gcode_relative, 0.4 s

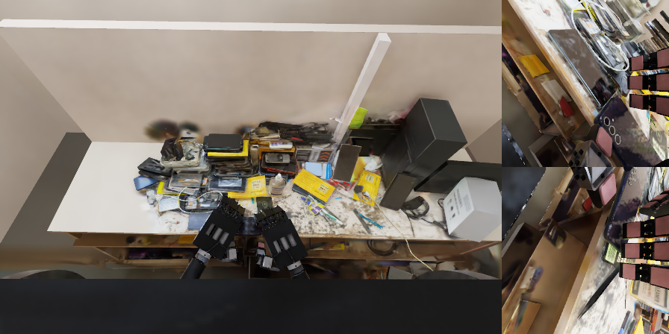R 399 -44 24, 27 92 -27, 94 -31 -13, 60, tips -27 91 161, -18 151 177, -23 174 153, -26 193 127. L 430 79 24, 22 -78 -58, -97 -25 -3, 79, tips -28 -96 158, -8 -181 188, -14 -201 161, -14 -218 131. Base. Camera 114 1 926, 55 0 -83, 0 -100 0

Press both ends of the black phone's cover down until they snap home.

T1 G91 G1 X0.1 Y1.5 Z-1.5 A0.0 B0.0 C0.0 S58.8
T1 M100 (index) 1.9 -0.4 -0.5
T1 M100 (middle) 1.8 -0.4 -0.5
T2 G91 G1 X-0.2 Y-0.3 Z-0.1 A0.0 B0.0 C0.0 S77.8
